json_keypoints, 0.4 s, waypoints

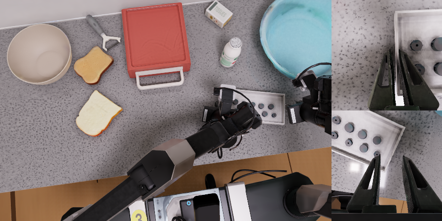R 262 -332 127, 42 6 -91, 15 -99 0, 25. L 311 -142 39, 62 -15 -77, -25 -97 -1, 12. Camera 109 54 987, 22 -3 -98, -15 -99 0
{"right": {"points": [212.3, -340.1, 236.2, 258.8, -310.0, 127.4, 265.8, -354.8, 127.4]}, "left": {"points": [236.9, -123.5, 131.2, 307.0, -157.1, 38.4, 315.1, -126.3, 38.8]}}

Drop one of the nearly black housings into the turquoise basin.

{"right": {"points": [212.3, -339.9, 236.1, 258.9, -310.3, 127.3, 265.7, -354.4, 127.3]}, "left": {"points": [233.6, -98.5, 195.9, 305.4, -133.5, 105.0, 313.2, -102.5, 104.8]}}
